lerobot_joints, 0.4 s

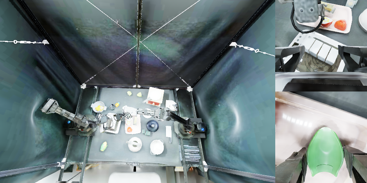R joints -11 48 -37 -2 80 -35, 105 64 20, 4 -6 -100, 90 43 1, 32. L joints -21 -45 71 55 33 -79, 9 225 114, 20 -72 -67, -96 -29 3, 65. Camera -218 7 1238, 44 -1 -90, 2 -100 2
{"right_j1.pos": -10.9, "right_j2.pos": 48.2, "right_j3.pos": -37.1, "right_j4.pos": -2.2, "right_j5.pos": 80.5, "right_j6.pos": -34.9, "right_grip.pos": 49, "left_j1.pos": -20.8, "left_j2.pos": -44.7, "left_j3.pos": 70.7, "left_j4.pos": 55.3, "left_j5.pos": 32.7, "left_j6.pos": -79.1, "left_grip.pos": 100}

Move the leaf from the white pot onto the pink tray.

{"right_j1.pos": -10.8, "right_j2.pos": 48.2, "right_j3.pos": -36.7, "right_j4.pos": -2.2, "right_j5.pos": 80.2, "right_j6.pos": -34.8, "right_grip.pos": 40, "left_j1.pos": -20.8, "left_j2.pos": -44.7, "left_j3.pos": 70.7, "left_j4.pos": 55.3, "left_j5.pos": 32.7, "left_j6.pos": -79.1, "left_grip.pos": 100}
